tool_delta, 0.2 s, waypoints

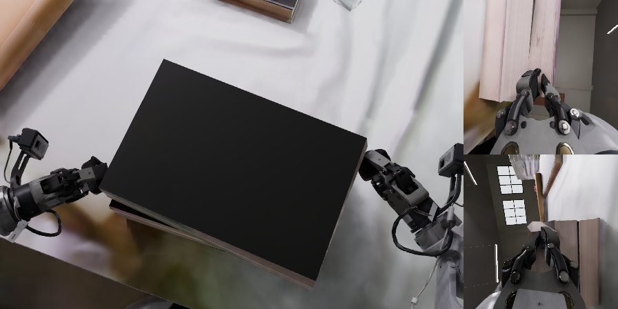R 240 722 188, -56 14 82, 8 99 -11, 0. L -224 724 161, 90 12 43, 11 -99 5, 0. Camera 877, 0 97 25, 100 0 0

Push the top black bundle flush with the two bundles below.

R498492508501498500500 L490506499499499500500
